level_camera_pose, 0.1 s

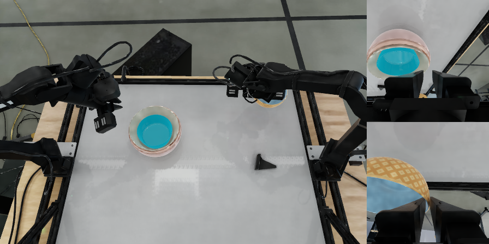R 240 732 491, 19 82 54, -98 12 16, 5. L -217 638 378, 47 84 27, -27 -16 95, 15. Camera 838, -2 90 44, 100 2 0
R560683373519582554402512516005 L446659345547584527473484595015

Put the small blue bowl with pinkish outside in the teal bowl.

R560683373519582554402512516000
